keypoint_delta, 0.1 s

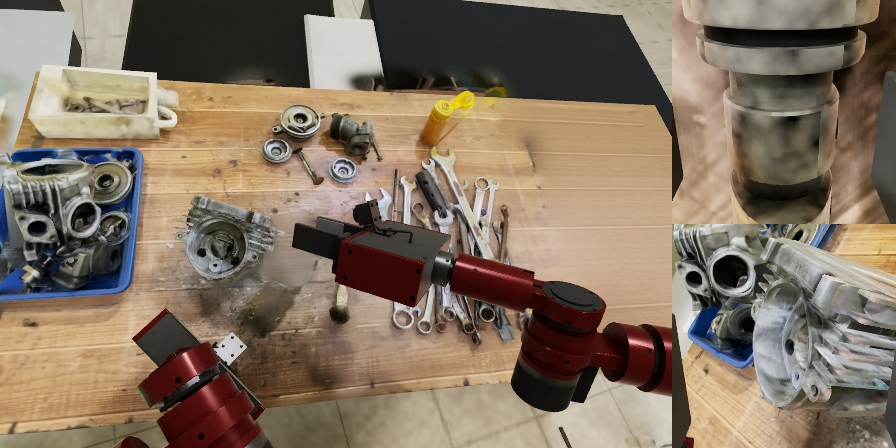R 52 454 214, -85 37 38, 53 66 54, 44. L -68 618 72, -3 99 12, 75 10 -65, 45. Camera 646, 15 88 45, 99 -17 0

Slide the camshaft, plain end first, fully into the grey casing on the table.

R500500500500499500500499500 L500503500497499503503501497
